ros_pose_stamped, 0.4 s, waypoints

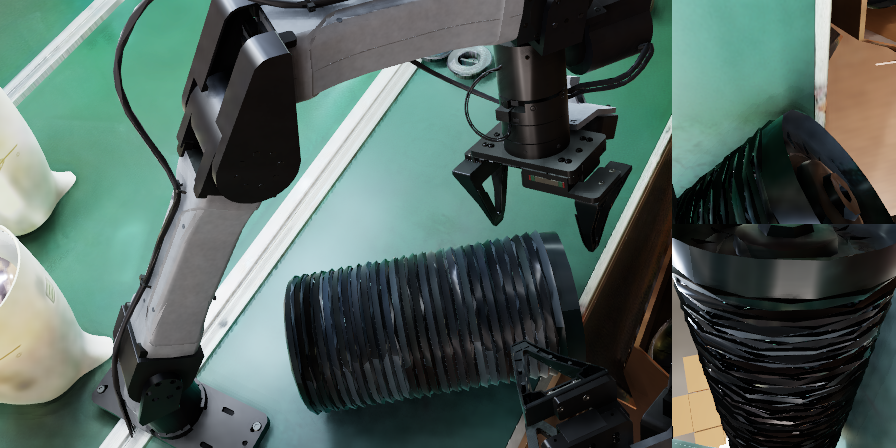R 126 60 97, 60 76 -26, -21 -17 -96, 98. L 292 115 98, -27 -16 -95, -11 -97 20, 98. Camera -114 -41 706, 43 45 -78, 48 -85 -22
right_pose: {position: {x: 0.1262, y: 0.0601, z: 0.0974}, orientation: {x: -0.743, y: 0.283, z: -0.182, w: 0.579}}
right_gripper: {position: 0.0977}
left_pose: {position: {x: 0.2920, y: 0.1153, z: 0.0980}, orientation: {x: 0.985, y: -0.066, z: -0.133, w: 0.092}}
left_gripper: {position: 0.0975}

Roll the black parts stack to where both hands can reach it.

right_pose: {position: {x: 0.1389, y: 0.0625, z: 0.0911}, orientation: {x: -0.740, y: 0.295, z: -0.196, w: 0.572}}
right_gripper: {position: 0.0982}
left_pose: {position: {x: 0.2910, y: 0.1154, z: 0.0940}, orientation: {x: 0.985, y: -0.079, z: -0.131, w: 0.082}}
left_gripper: {position: 0.0979}
